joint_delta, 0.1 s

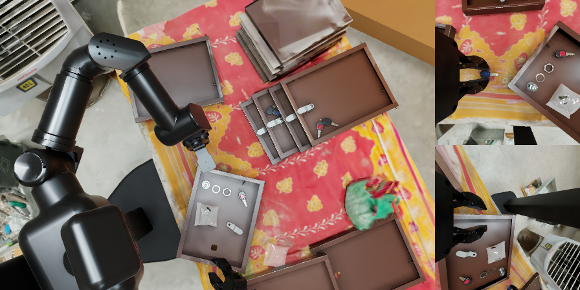R joints -35 -93 72 -118 4 -35 50, 167 -266 52, -27 48 -83, 68 71 19, 44. L joints 83 138 63 -125 53 62 -21, 338 140 28, -1 -9 -100, -100 9 0, 24. Camera 340 6 1229, 5 8 -100, 86 -51 0

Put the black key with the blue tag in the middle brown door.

R500500500500500500500501 L551534621523660579629476
